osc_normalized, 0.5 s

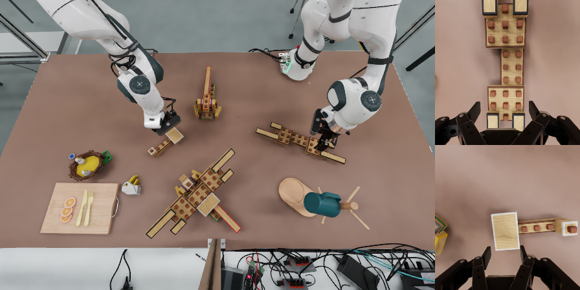R 424 -245 103, -3 0 -100, 65 -76 -1, 59. L 500 521 92, 1 1 -100, -93 37 -1, 89. Camera 827 28 939, -34 -2 -94, 0 100 -2

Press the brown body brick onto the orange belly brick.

[0.130, -0.079, 0.042, -0.055, -0.101, -0.554, -0.32, 0.000, 0.000, 0.000, 0.000, 0.000, 0.000, -1.00]
